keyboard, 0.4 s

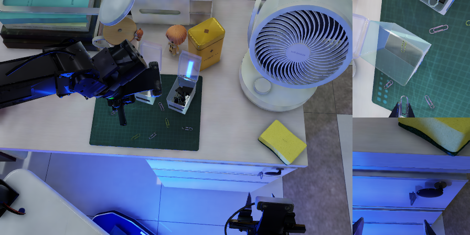R 174 748 59, 6 50 87, 100 2 -7, 53. L -148 628 301, 10 93 35, 14 34 -93, 6. Camera 735, -4 94 34, 100 5 0

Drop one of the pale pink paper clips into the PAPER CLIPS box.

L> d28 f28 w30 i4 e9 j2 x6
